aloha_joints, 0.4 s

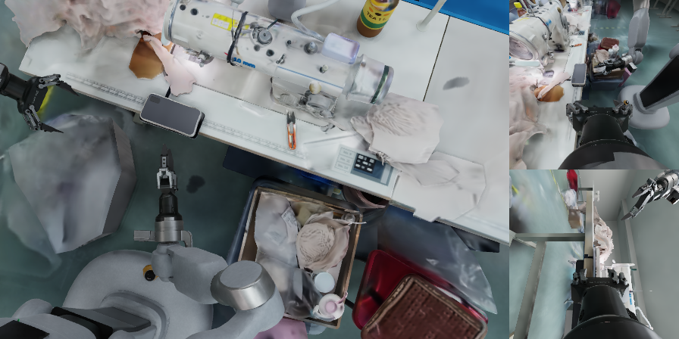R joints -9 67 -104 85 24 -37 75, 519 -20 14, 92 39 -1, 1 -1 100, 64. L joints -20 -31 74 -79 -43 8 65, 510 202 131, 0 -60 -80, -100 0 0, 96. Camera 381 -317 1211, 14 5 -99, 33 -94 0
[-0.351, -0.541, 1.295, -1.370, -0.749, 0.142, 1.132, 0.95, -0.158, 1.169, -1.818, 1.477, 0.422, -0.647, 1.312, 0.63]

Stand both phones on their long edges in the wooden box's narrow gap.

[-0.351, -0.541, 1.295, -1.370, -0.749, 0.142, 1.132, 0.95, -0.149, 1.190, -1.812, 1.443, 0.424, -0.631, 1.287, 0.57]
